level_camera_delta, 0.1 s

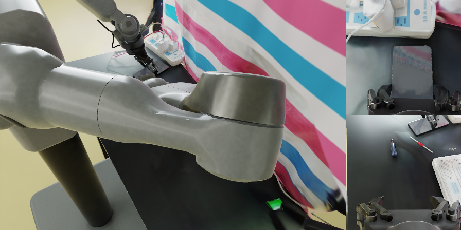R -90 726 601, -17 84 52, 95 0 32, 88. L -103 856 975, 25 94 24, 69 0 -73, 78. Camera 867, 0 77 64, 100 0 0

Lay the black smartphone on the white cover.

R500500500500500500501 L498490498499500500458
